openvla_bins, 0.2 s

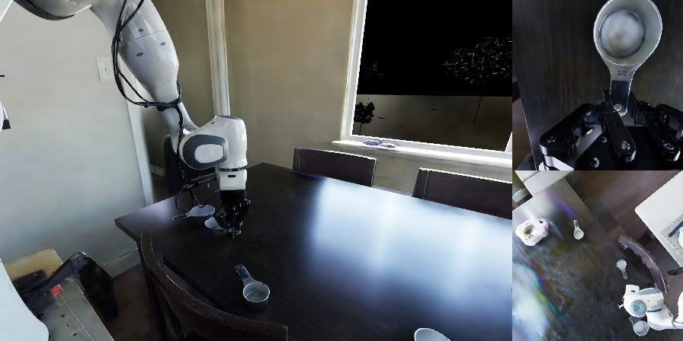R -67 187 753, 1 95 32, 62 -25 74, 26. Camera 478, -1 -94 -33

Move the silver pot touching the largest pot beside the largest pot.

128 128 128 127 127 128 0
